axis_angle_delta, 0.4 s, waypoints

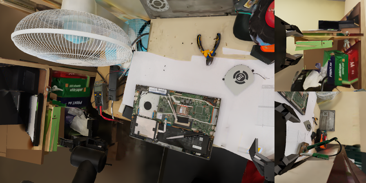R 247 -223 104, 94 17 -29, 19 -98 2, 107. L 0 587 10, -2 100 -8, 1 -8 -100, 67. Camera 325 -144 855, -5 44 -90, 18 -88 -44

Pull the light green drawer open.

left position: -0.7 5.3 -0.4; rotation: 0.79 0.31 0.54 1.9; gripper: 6.5
